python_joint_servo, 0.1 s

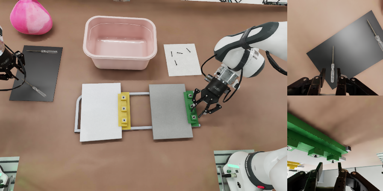R joints 23 16 -14 -145 45 111 12, 241 -340 65, -62 51 -59, -64 -77 0, 36. L joints -32 -6 16 -154 1 149 -70, 399 419 118, 0 0 -100, 80 -60 1, 27. Camera 10 -9 859, 37 -11 -92, -4 -99 10
right.servo_j([0.407, 0.283, -0.238, -2.535, 0.781, 1.937, 0.215])
right.gripper.move(0.036)
left.servo_j([-0.553, -0.106, 0.286, -2.686, 0.021, 2.604, -1.224])
left.gripper.move(0.027)

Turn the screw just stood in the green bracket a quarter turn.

right.servo_j([0.540, -0.017, -0.203, -2.764, 0.687, 2.269, 0.308])
